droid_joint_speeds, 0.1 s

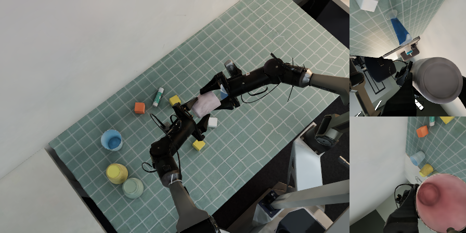R joints 19 88 -57 82 41 20, 338 -29 228, 36 83 -43, -66 -10 -75, 72. L joints -15 94 -61 -84 55 -37, 334 18 230, 23 -91 -34, 87 4 49, 63. Camera 150 282 1161, 22 -19 -96, -65 -76 0

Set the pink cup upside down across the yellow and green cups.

[0.00, 0.00, 0.00, 0.00, 0.00, 0.00, 0.62, -0.01, 0.00, 0.00, 0.00, -0.01, -0.01, 0.78]
